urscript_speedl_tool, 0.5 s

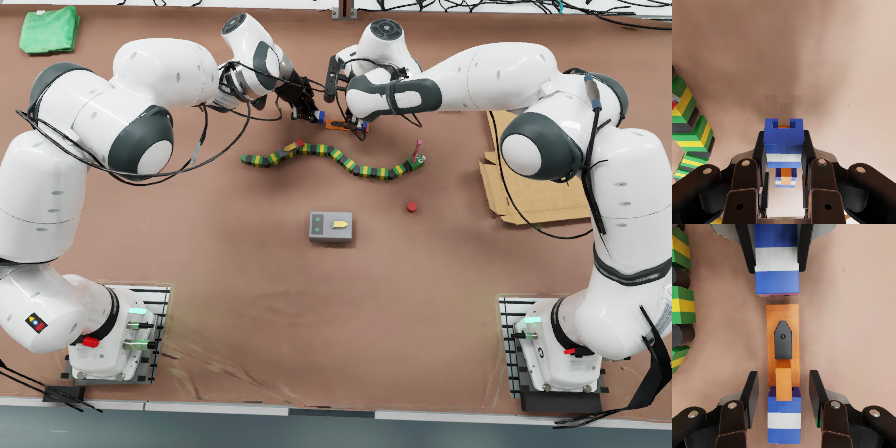R 28 1057 710, -21 98 2, 13 1 99, 44. L -69 1048 718, 45 89 -6, 11 1 99, 29. Camera 1094, -1 94 35, 100 1 0

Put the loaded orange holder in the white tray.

speedl(in_tool([0.001, 0.001, 0.001, 0.00, 0.01, -0.01]), a=5) # right
rq_move(254) # right
speedl(in_tool([0.000, 0.000, 0.000, 0.00, 0.00, 0.00]), a=5) # left
rq_move(254) # left
